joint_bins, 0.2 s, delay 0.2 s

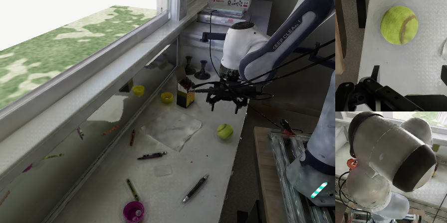R joints -10 -14 -29 -165 -20 154 70, 285 -209 92, 0 -6 -100, 100 0 0, 88. Camera 378 511 645, 15 -77 -63, -98 -19 0

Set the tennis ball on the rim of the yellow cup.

128 128 127 128 129 129 126 255
